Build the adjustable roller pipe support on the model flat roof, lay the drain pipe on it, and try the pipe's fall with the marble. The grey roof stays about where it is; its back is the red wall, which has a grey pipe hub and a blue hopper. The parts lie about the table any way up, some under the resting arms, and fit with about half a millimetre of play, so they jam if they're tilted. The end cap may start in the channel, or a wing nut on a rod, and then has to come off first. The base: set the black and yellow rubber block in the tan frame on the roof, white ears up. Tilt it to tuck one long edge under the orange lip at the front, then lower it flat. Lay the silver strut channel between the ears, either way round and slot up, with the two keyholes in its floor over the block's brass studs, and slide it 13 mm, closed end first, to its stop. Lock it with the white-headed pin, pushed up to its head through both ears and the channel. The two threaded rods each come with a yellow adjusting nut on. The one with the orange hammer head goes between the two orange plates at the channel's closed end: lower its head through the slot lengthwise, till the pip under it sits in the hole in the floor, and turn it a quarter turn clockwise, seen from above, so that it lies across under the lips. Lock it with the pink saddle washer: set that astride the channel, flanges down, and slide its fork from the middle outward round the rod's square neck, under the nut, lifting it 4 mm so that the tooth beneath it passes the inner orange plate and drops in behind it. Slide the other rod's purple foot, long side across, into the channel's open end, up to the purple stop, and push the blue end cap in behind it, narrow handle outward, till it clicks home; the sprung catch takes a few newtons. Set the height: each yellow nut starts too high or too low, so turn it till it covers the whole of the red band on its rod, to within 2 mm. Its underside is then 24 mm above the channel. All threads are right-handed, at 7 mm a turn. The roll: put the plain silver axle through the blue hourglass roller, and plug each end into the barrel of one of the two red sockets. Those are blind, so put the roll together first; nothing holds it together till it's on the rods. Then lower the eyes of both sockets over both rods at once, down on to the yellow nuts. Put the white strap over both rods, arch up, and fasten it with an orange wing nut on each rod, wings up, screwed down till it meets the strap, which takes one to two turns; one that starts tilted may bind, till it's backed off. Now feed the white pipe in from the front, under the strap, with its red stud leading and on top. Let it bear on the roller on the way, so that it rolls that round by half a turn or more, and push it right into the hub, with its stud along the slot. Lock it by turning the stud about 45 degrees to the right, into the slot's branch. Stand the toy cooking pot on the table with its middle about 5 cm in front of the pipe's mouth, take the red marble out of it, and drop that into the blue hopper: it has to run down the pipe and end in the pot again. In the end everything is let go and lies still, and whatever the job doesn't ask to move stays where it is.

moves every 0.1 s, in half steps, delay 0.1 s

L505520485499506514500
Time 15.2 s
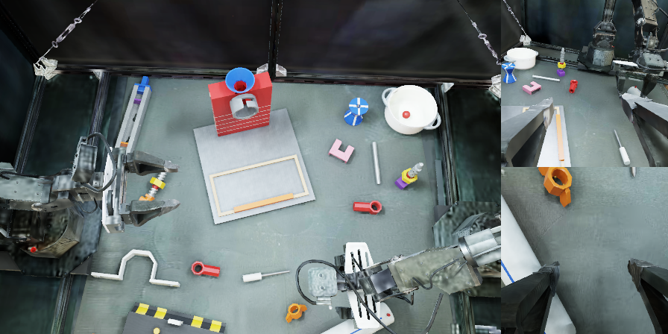C569 R543723268469595495496504600060 L469674308599503510510478403060

L507538469499512528500
L509538462503516533500
L512530460504518531500
L509530457504518531500
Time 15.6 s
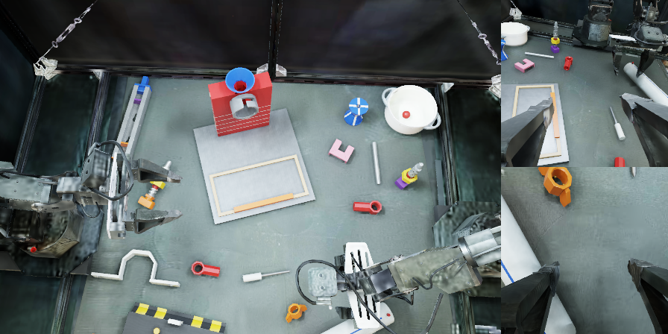C569 R543723268469595495496504600060 L469682303598522503508479403060

L508534452504520537500
L504538448504520540500
L503536446505520541500
L500534443505518541500
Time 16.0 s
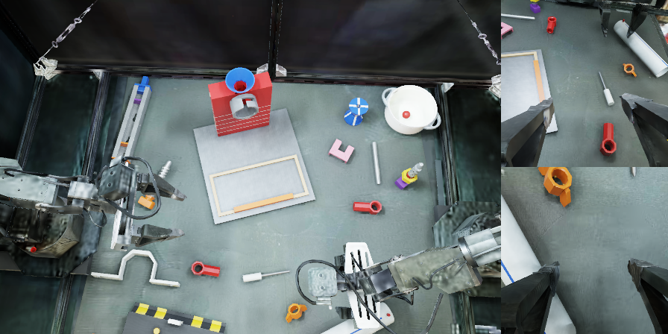C569 R543723268469595495496504600060 L469690296589545493502481402060

L499534442509518540500
L496532442511518539500
L493532442509518540500
L490530439508516541500
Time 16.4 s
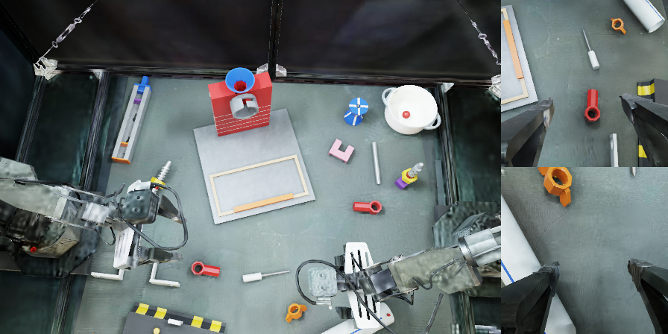C569 R543723268469595495496504600060 L468698286573568488497485401060

L488530436507516540500
L485528433507514540500
L482530430508512541500
L478530425509512540500
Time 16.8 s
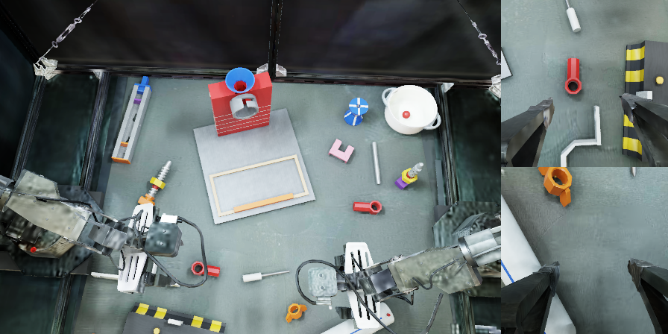C569 R543723268469595495496504600060 L465705276550585487493489401060

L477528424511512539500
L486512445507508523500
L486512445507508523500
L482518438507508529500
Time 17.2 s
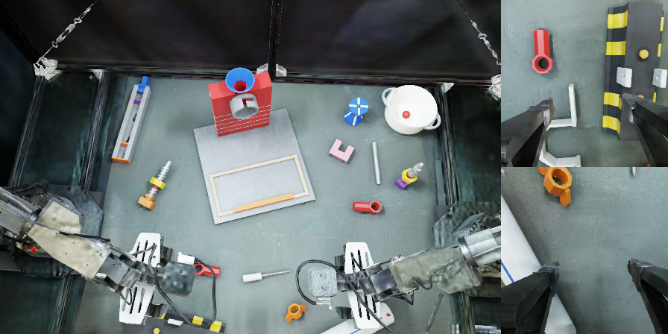C569 R543723268469595495496504600060 L461711267532594491490494401060

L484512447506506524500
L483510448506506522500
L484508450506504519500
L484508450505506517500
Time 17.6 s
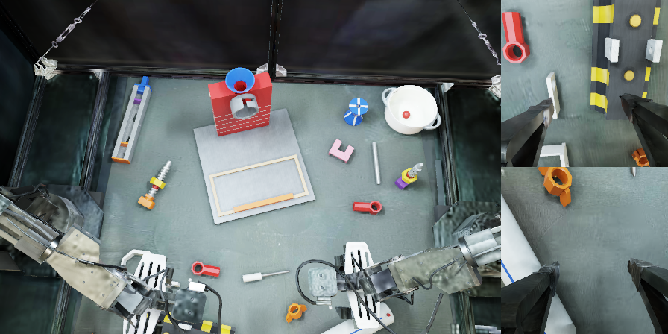C569 R543723268469595495496504600060 L458715259515599496488498401060

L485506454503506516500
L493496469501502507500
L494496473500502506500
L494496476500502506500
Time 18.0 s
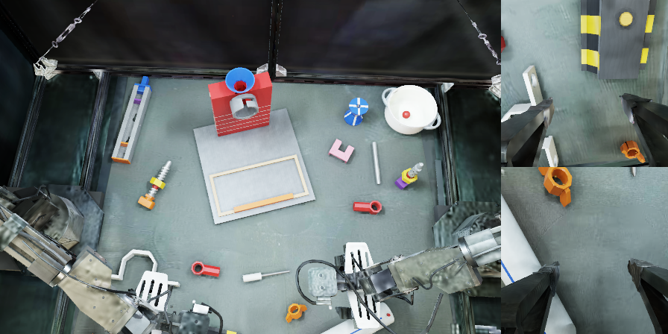C569 R543723268469595495496504600060 L456717254507600499487500401060

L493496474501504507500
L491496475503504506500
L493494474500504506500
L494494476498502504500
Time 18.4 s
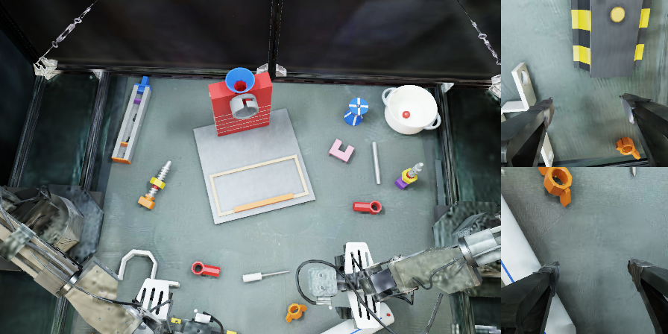C569 R543723268469595495496504600060 L454719251502600501486501401060

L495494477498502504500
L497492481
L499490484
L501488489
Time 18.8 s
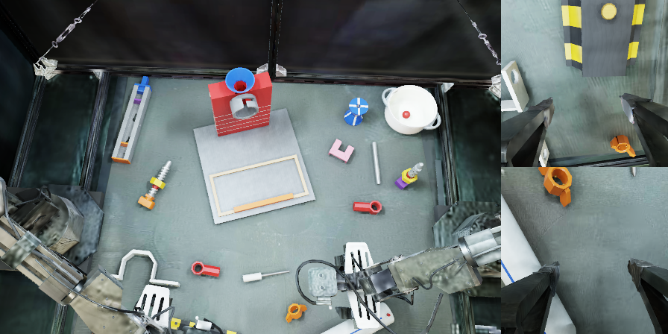C569 R543723268469595495496504600060 L454720250499600502485501401060

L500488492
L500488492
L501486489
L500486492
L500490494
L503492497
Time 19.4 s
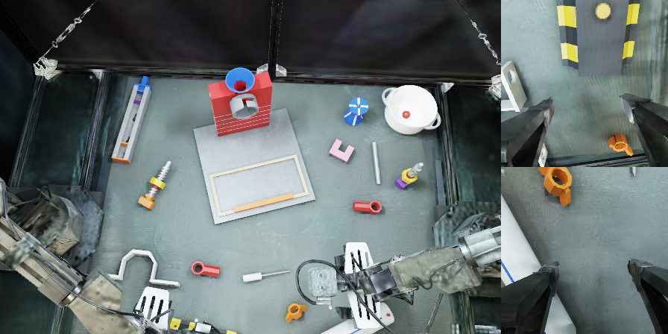C569 R543723268469595495496504600060 L453719249499600501485501401060

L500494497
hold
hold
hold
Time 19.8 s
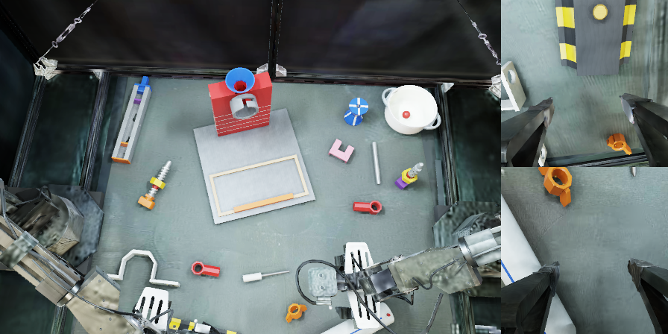C569 R543723268469595495496504600060 L454718249500600500485500401060

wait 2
L521500497501500501500
L543500494
L554504489
L554506489
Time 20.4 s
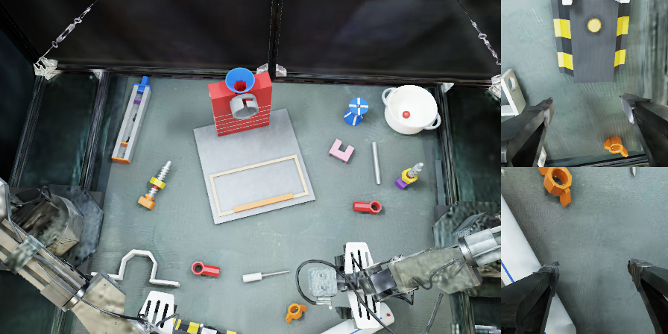C569 R543723268469595495496504600060 L459717246500600500484500401060

L547508487501502501500
L537508491
L530506492
L524506494
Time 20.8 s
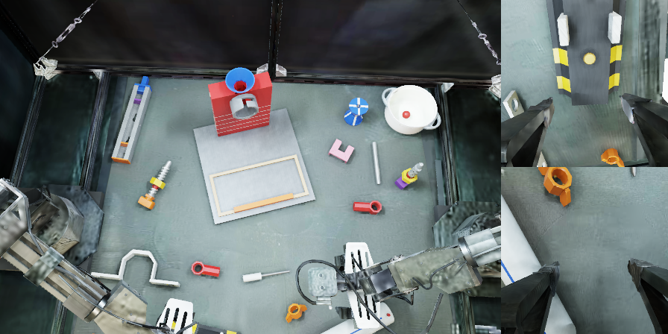C569 R543723268469595495496504600060 L466717243500600500483500401060

L520506495
L519506497500502500500
L517508495
L519506497
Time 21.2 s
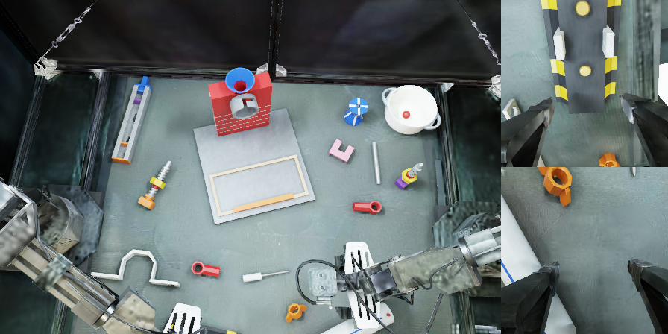C569 R543723268469595495496504600060 L468717242500600500483500401060

L517506495
L511506501
L507506505
L505506506
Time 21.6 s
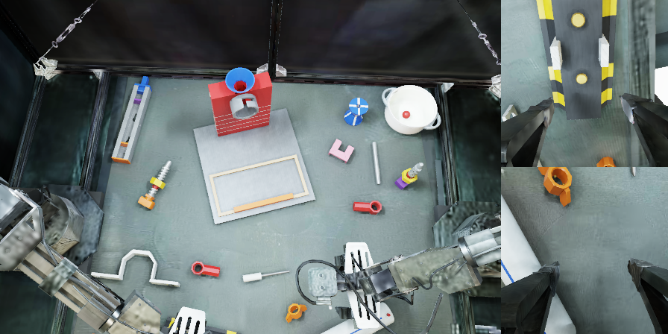C569 R543723268469595495496504600060 L470717240500600500483500402060

L505506506
L504508507
L503504503
L503502503
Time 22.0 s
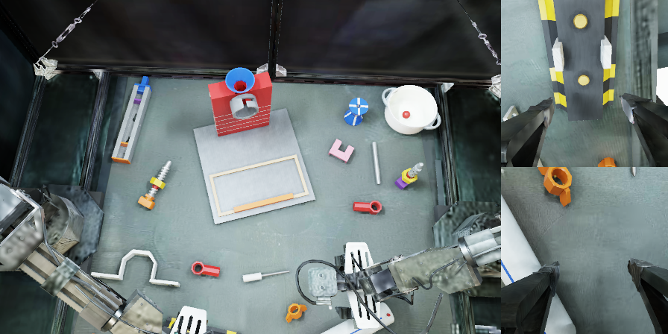C569 R543723268469595495496504600060 L470718241500600500483500401060

hold
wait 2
L497520503
L495540507501502501500
L493538507
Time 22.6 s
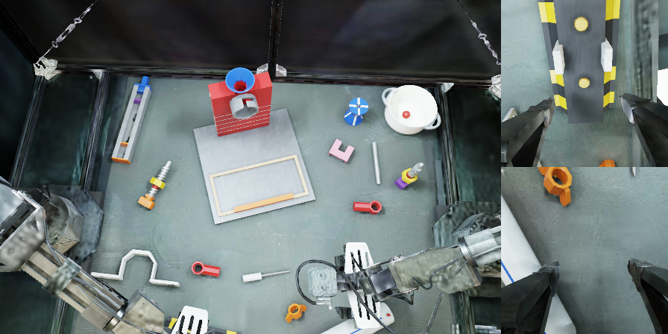C569 R543723268469595495496504600060 L471720241500600500482500402060

L493536507
L493536507
L493536507
L493526507
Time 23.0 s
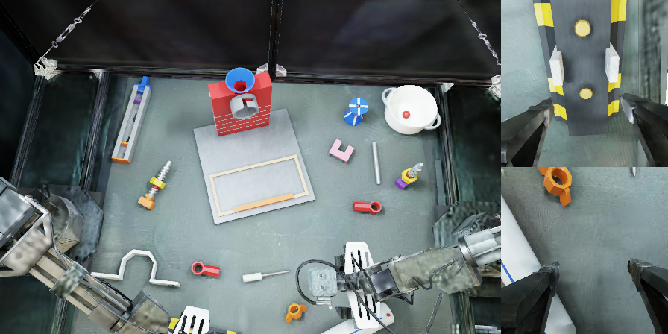C569 R543723268469595495496504600060 L471725241500600500482500402060

L494522505
L496522504
L496524504
L496522504
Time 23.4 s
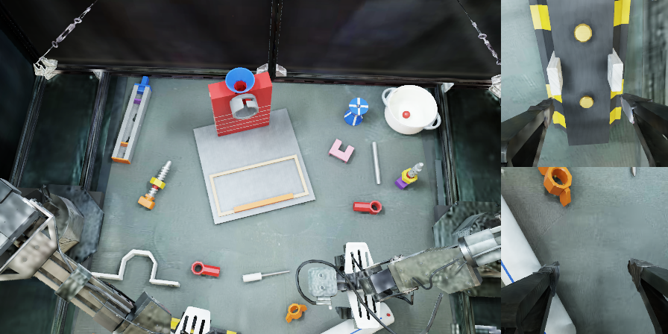C569 R543723268469595495496504600060 L471728241500600500482500402060

L496520504
L497520503
L497516503
L496510504
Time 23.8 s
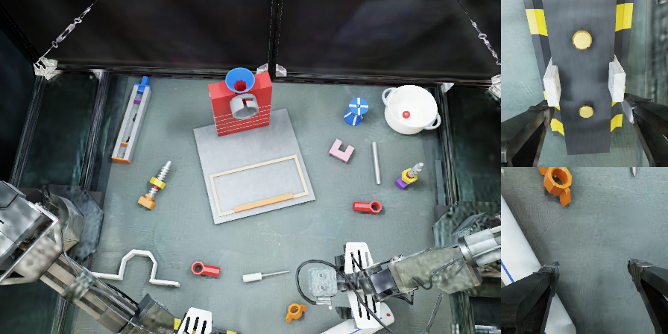C569 R543723268469595495496504600060 L471731241499600500482500402060

L496506504
L496504504
L496504504
L496504504
L496504504
L496504504
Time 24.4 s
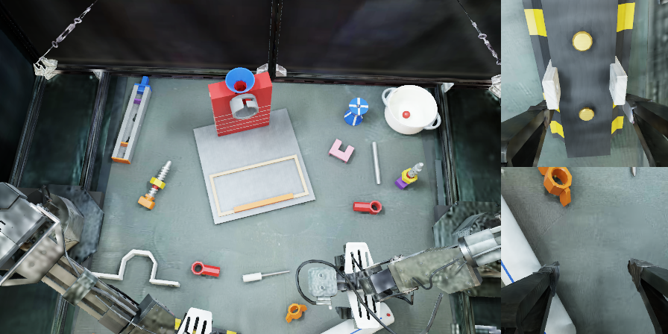C569 R543723268469595495496504600060 L471731241499600500482500402060

L499502501
hold
hold
hold
L500498500499500499460
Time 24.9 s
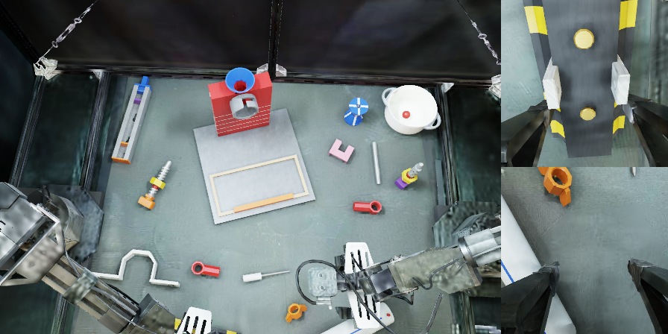C569 R543723268469595495496504600060 L471731241499600501482500402060

L500498500499500499460
L500498497499500499460
L500498500499500499460
L500498500499500499460
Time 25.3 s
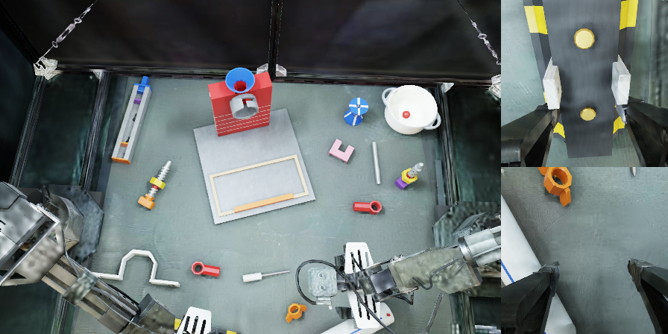C569 R543723268469595495496504600060 L471732241499600501482500402048

hold
hold
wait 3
R506490500504504504500 L511474512499498499490
R510482502508508509500 L522448521499496496490
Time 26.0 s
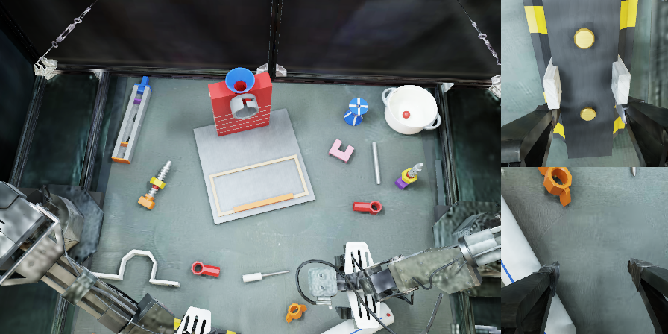C569 R543723268469595496497503600060 L471732242499600500482500402048

R514480501509506510500 L530436524497494494490
R513474505512508516500 L541436539499490493490
R512468513513512520500 L541446552500490494490
R509468513515512519500 L538456554502490496490
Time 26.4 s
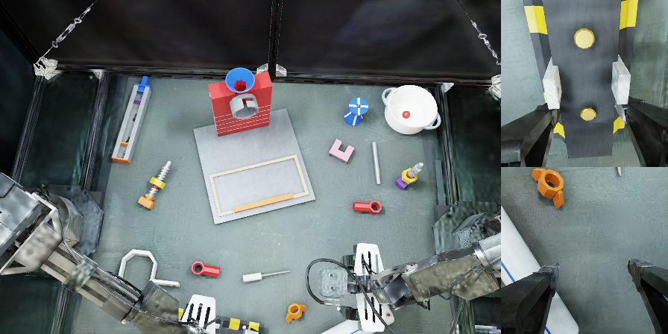C569 R545718269460592505506497600060 L474726250497600503487502401048

R508470515515510519500 L540462559502490496490
R508472517516512521500 L541464560502490496490
R508472517516512521500 L543466566502490496490
R506474519514510522500 L545468570502488496490
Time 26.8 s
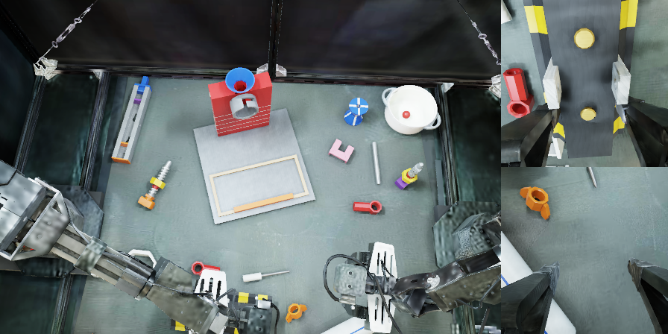C569 R546713272451585516516491598060 L479723262495600506493505400048

R506474519514510522500 L543472572502488496490
R506476519514510522500 L545472573503488494490
R505482514512506516500 L534474550502492496490
R504484513512506516500 L532480550502492496490
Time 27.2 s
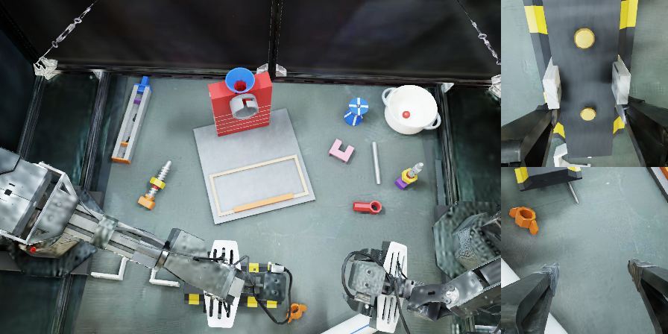C569 R546710274443578524524488596060 L484721273495600507500507400048

R503484516512510519500 L530484560503492497490
R503480516512510522500 L532486571503490497490
R504484513511506515500 L527488557503490497490
R505488514512506516500 L525488558503490497490
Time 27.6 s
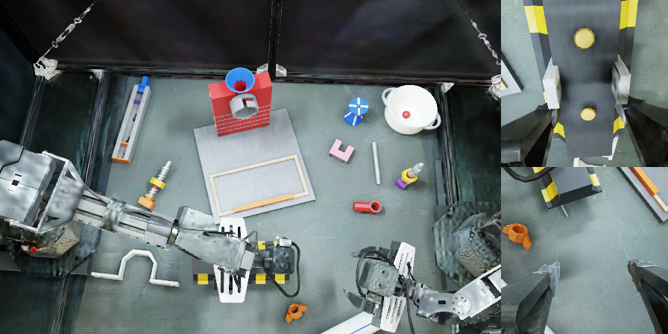C569 R547707276436569533532486594060 L488720286494599509506509401048

R506490516512508519500 L525488561503492497490
R508490517514508522500 L526488574503490497490
R505494514512506513500 L522488561502490496490
R505492514513506515500 L520488560502490496490
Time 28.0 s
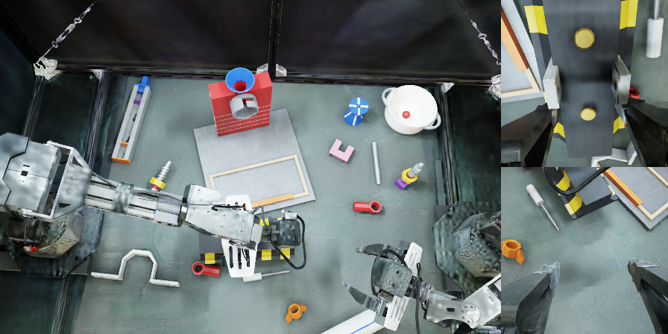C569 R547704278431560540539485591060 L490720297493599510512510401048

R508492517512508519500 L521488565504492496490
R508488517513508523500 L522486575504490496490
R505492514512506516500 L518488559503492497490
R505492514512504516500 L517486560502490496490
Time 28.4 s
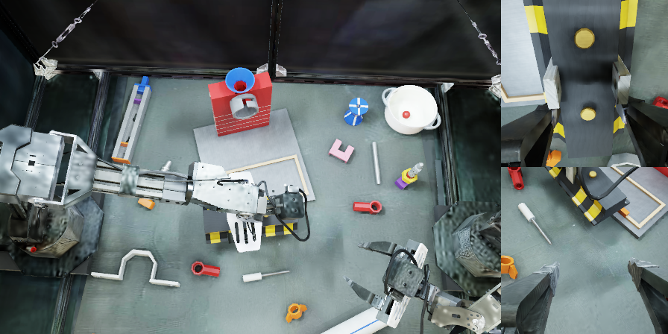C569 R548703280427551545545487588060 L491720307492599511516512402048

R506492516512506519500 L519484566503490494490
R506490516512506522500 L522484578503490494490
R505492512512504516500 L519484569503490494490
R506490516512504519500 L520488560503492494490
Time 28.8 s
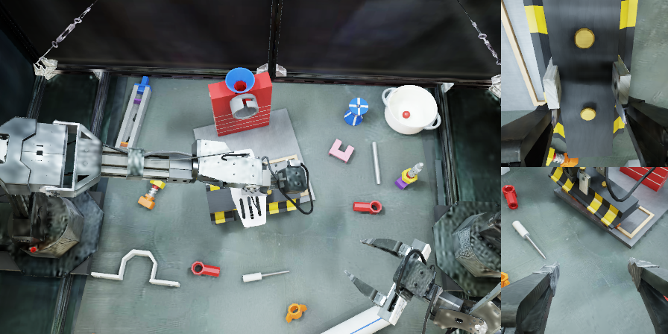C569 R549701283424540551551489585060 L493719320492599511523513404048

R509490519512506522500 L522492551503494494490
R509490519514506522500 L522494545505494493490
R508492515512504516500 L522492537503496492490
R508492515512504516500 L514498522503498494490
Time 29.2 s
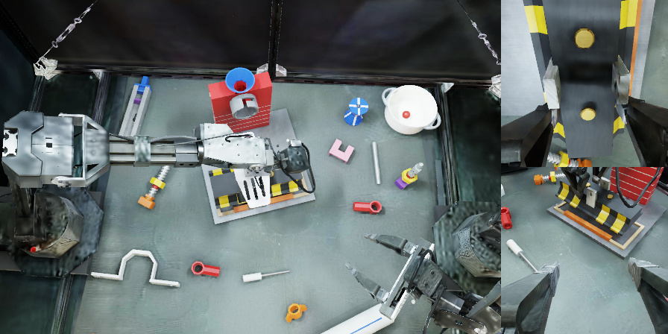C569 R550700286422528556556492582060 L495720327492599512527514405048

R509492516512504516500 L509504510
R511492515512504516500 L506508503501500499490
R509494513511502512500 L501508501
R508494512509502510500 L499510501500498500490
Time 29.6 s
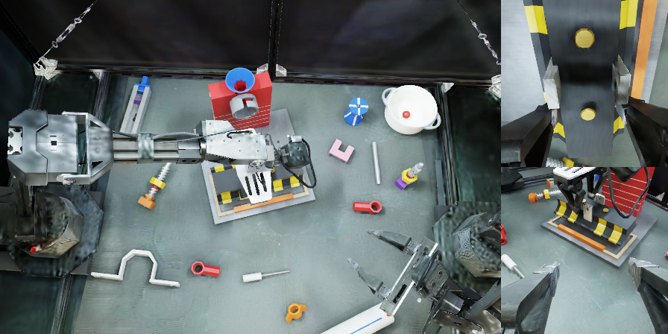C569 R551699288422519560560494580060 L495722329493599513527514405048

R508494512509502510500 L497508503500498500490
R505496509508500509500
R505494509508502512500
R506492513508504517500 L503494500
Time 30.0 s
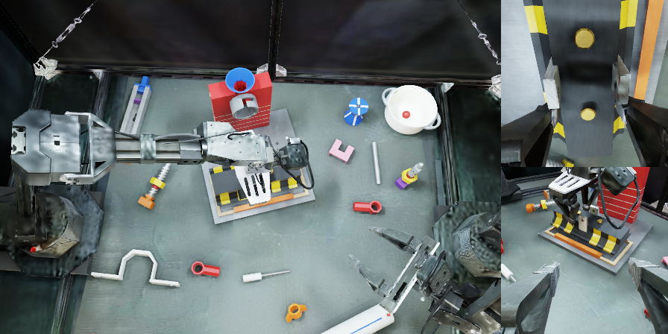C569 R551698289422514561561495579060 L494724329492599512527514405048

R507492510506502513500 L504494499
R504494504507498507500 L503494500
R503498503506498503500 L503494500
R503498503 L503494500
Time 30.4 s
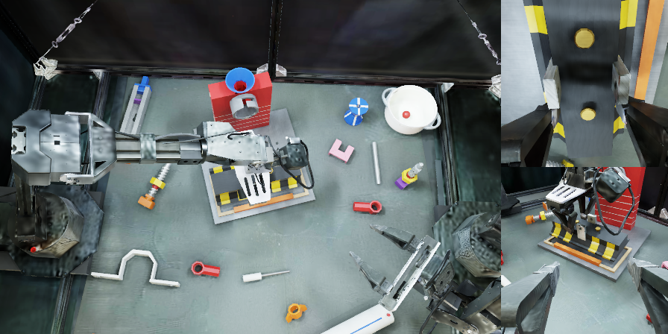C569 R552697290422508562563499578060 L494724329492599512527514405048

R504498504 L503494500
R506498503 L503496500
R504498502 L503496500
L503496500
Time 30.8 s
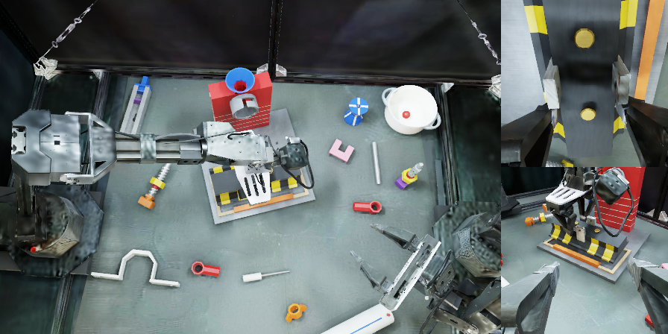C569 R552697290422506562562498578060 L494724329492599512527514405048

L503496500
L503496500
L503496500
L501496501
L501496501
L501496501
L501496499
L503496500
hold
L502498496500502500490
L503498492
L505502493500504500490
L506508492
L506510492
L503514492
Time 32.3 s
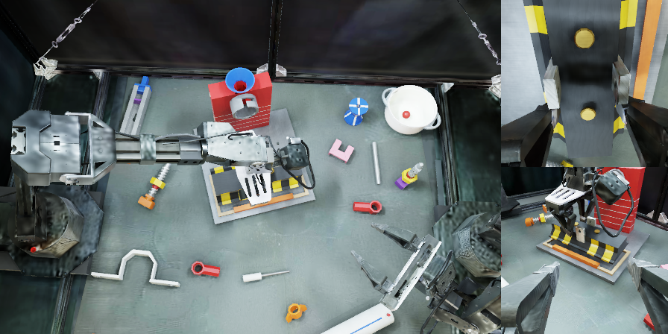C569 R552697290422506562562497578060 L495724328493599513527514405048

L500520492
L497520497
L493520501500498503490
L490520501
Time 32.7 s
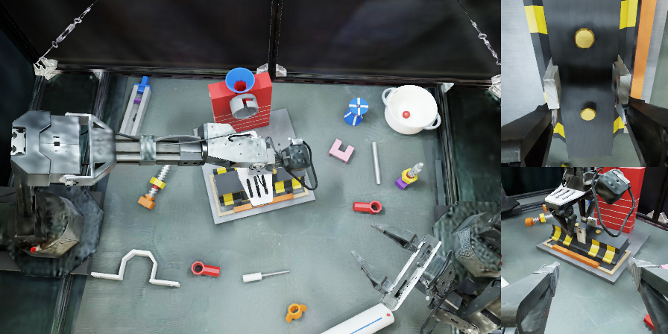C569 R552697290422506562562497578060 L496724328495599513527514405048

L490520498
L489518499
L490518498
L489518497500500506490
L490518498500500506490
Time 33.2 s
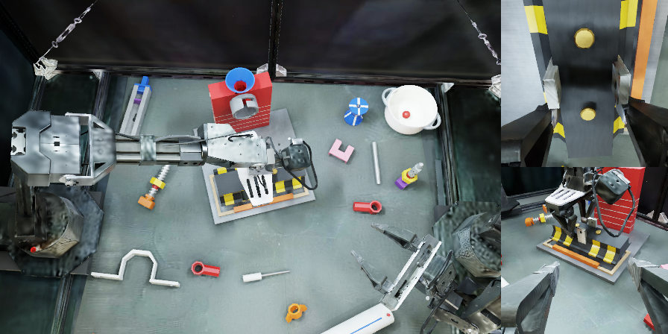C569 R552697290422506562562497578060 L496724328495599513527514405048

L492516500
L494514500
L496508498
L499504499
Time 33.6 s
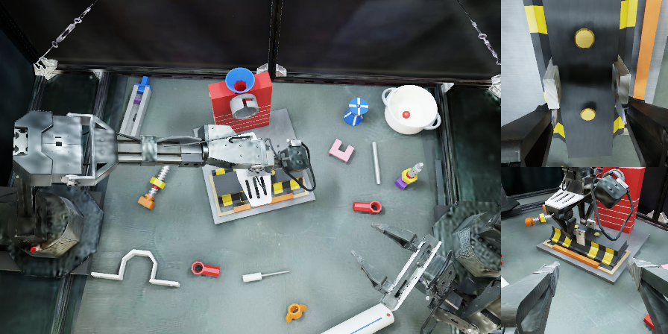C569 R552697290422506562562497578060 L495725328493599513527515405048

hold
hold
hold
hold
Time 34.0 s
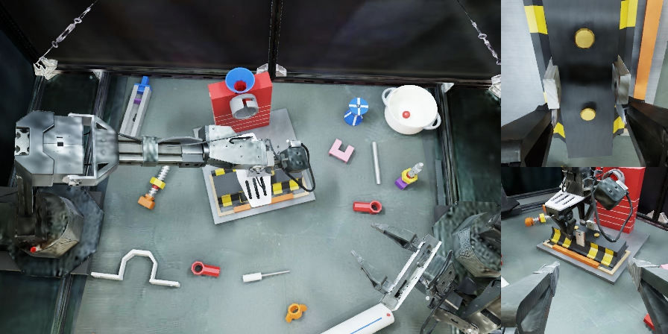C569 R552697290422506562562497578060 L495726328493599513527515405048

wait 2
L507494502
L514490504499500496490
L517490504
L517494504
L518496502500502494490
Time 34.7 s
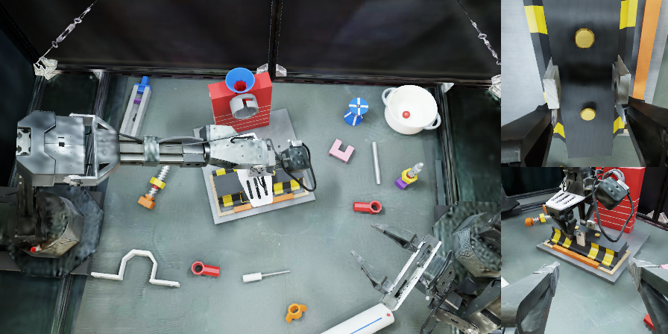C569 R552697290422506562562497578060 L496726328493599513527514405048

L521500505499500493490
L518498502499500490490
L511496503501500489490
L510496502501500489490
